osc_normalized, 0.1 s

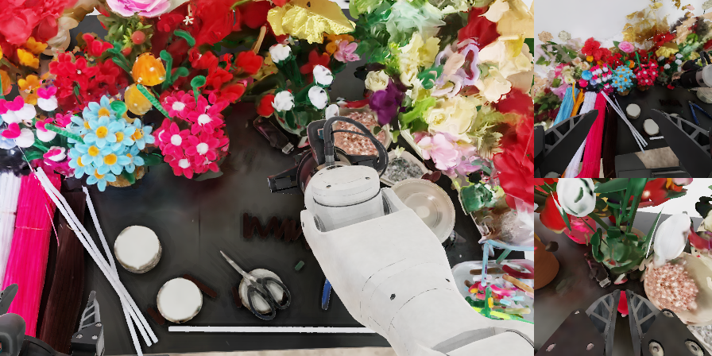R 470 -41 25, 60 11 -79, 18 -98 0, 11. L 239 261 241, 78 -11 -62, -14 -99 0, 81. Camera 100 34 1057, 31 -1 -95, -3 -100 0

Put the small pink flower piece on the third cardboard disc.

[-0.025, -0.004, 0.005, -0.003, 0.005, -0.017, 0.75, 0.000, 0.000, 0.000, 0.000, 0.000, 0.000, -1.00]
